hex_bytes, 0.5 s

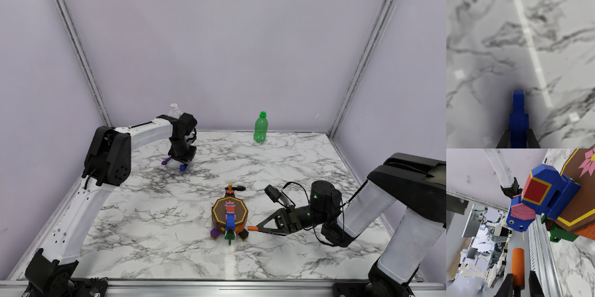R 114 542 312, -97 8 -21, 0 93 37, 11. L -152 640 678, 7 96 29, 96 2 -29, 16. Camera 659, 1 64 77, 100 -1 0

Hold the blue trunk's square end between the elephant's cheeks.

800800800800800800FFF8527E45D7803835816FFF
